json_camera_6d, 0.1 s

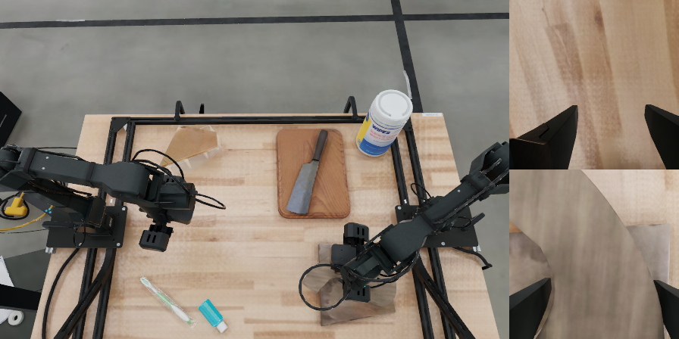R 231 253 934, -30 37 88, 12 -90 42, 72. L -212 135 921, 14 46 88, -19 88 -43, 47. Camera 1024, -2 -43 -90
{"right": {"position": [0.231, 0.253, 0.934], "rotation": [-0.946, -0.232, -0.225, 0.120, -0.898, 0.423], "gripper": 0.072}, "left": {"position": [-0.212, 0.135, 0.921], "rotation": [0.972, 0.107, -0.208, -0.189, 0.882, -0.432], "gripper": 0.047}}

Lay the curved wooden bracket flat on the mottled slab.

{"right": {"position": [0.237, 0.258, 0.937], "rotation": [-0.947, -0.228, -0.225, 0.116, -0.899, 0.422], "gripper": 0.031}, "left": {"position": [-0.212, 0.135, 0.921], "rotation": [0.972, 0.108, -0.208, -0.190, 0.882, -0.432], "gripper": 0.048}}
